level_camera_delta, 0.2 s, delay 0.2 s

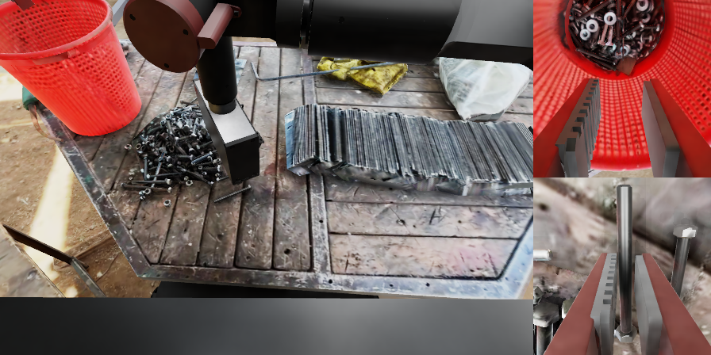R -57 387 267, 0 100 1, 42 1 -91, 8. L -373 168 436, 1 98 19, -76 -12 64, 20. Base. Head 0 57. Camera 417, 0 84 55, 100 -1 0

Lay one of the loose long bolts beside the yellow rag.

R522488525501505499492 L500500500500500500501 E500499
